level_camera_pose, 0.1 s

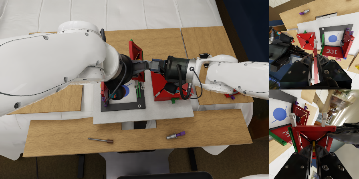R 22 474 335, -92 25 31, -36 -85 -38, 7. L -5 455 283, 37 85 37, -93 37 7, 10. Camera 735, 0 90 44, 100 0 0
R505618334408525531464415462007 L499614321537585537407537507010

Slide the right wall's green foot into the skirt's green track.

R505618334408526531464415462021 L499614321537585537407537507000
